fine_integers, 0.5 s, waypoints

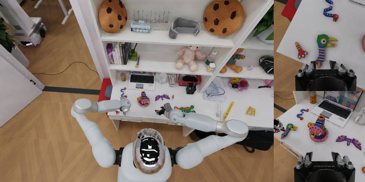R 419 -133 234, 52 30 -80, 50 -87 0, 56. L 472 176 76, 25 8 -97, 31 -95 0, 39. Camera -86 42 1442, 49 1 -87, 0 -100 -1
41887,-13284,23411,-27403,-7309,-9183,5616,47180,17604,7574,-30323,-4790,-3998,3914

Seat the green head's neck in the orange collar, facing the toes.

41887,-13319,23413,-27409,-7304,-9185,5702,47132,17708,6368,-30201,-5299,-3990,3822
